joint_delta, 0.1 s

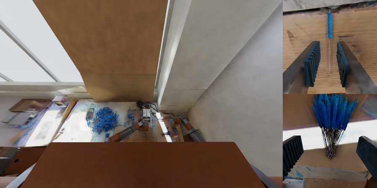R joints 109 -72 -118 -78 25 88 107, 321 -294 77, 0 0 -100, -100 -10 0, 70. L joints -98 -114 139 -53 9 76 -47, 343 12 48, 0 0 -100, -14 -99 0, 21. Torso joints 425. Base. Camera 60 0 985, 66 0 -75, 0 -100 -1

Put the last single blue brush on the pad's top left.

R500500500500500500500499 L498500500509499492499501 B500500500
